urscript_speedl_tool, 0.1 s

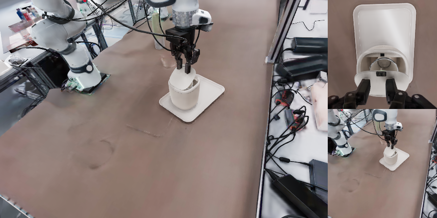R 30 447 622, -7 100 -4, 70 2 -71, 27. Camera 651, -9 75 66, 99 12 0

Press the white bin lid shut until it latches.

speedl(in_tool([0.035, -0.001, 0.074, 0.00, 0.00, 0.00]), a=5)
rq_move(146)
